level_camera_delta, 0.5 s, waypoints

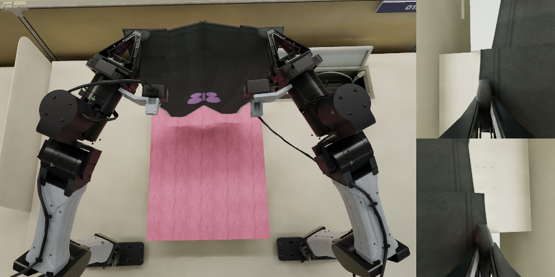R 115 513 358, -51 -17 84, -1 -98 -20, 11. L -128 510 352, 48 -17 86, -1 98 20, 12. Camera 1126, 0 95 31, 100 0 0

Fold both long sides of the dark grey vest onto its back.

R500501501500500500489 L501503503499500500488
